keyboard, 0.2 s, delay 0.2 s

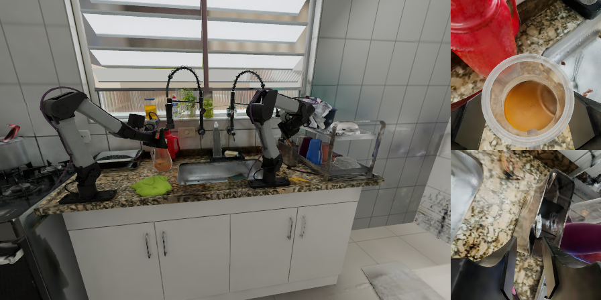R 356 259 1087, -22 51 83, 79 -41 46, 31. L -376 304 1060, 46 35 81, 87 0 -50, 87. Camera 578, 0 30 95, 100 0 0

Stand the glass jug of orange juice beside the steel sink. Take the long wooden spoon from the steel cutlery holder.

R> d2 r4 w2 q1 l1 x31 L> f1 x41
